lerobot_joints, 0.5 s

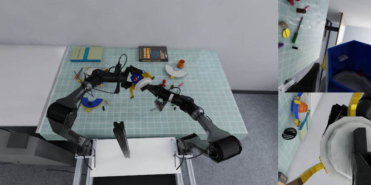R joints 17 64 -33 -72 -41 -42, 252 -77 293, 54 84 -10, -13 20 97, 10. L joints -24 90 -69 -79 51 3, 320 -10 288, 21 -92 -33, 16 -31 94, 98. Camera -194 -8 968, 52 -2 -85, -1 -100 2
{"right_j1.pos": 16.8, "right_j2.pos": 63.6, "right_j3.pos": -33.3, "right_j4.pos": -72.4, "right_j5.pos": -41.3, "right_j6.pos": -41.6, "right_grip.pos": 10, "left_j1.pos": -24.1, "left_j2.pos": 90.1, "left_j3.pos": -68.5, "left_j4.pos": -78.6, "left_j5.pos": 51.5, "left_j6.pos": 2.7, "left_grip.pos": 98}

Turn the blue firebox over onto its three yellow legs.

{"right_j1.pos": 16.6, "right_j2.pos": 64.0, "right_j3.pos": -33.2, "right_j4.pos": -70.3, "right_j5.pos": -42.5, "right_j6.pos": -42.1, "right_grip.pos": 0, "left_j1.pos": -24.5, "left_j2.pos": 90.2, "left_j3.pos": -69.3, "left_j4.pos": -78.9, "left_j5.pos": 51.4, "left_j6.pos": 2.8, "left_grip.pos": 98}
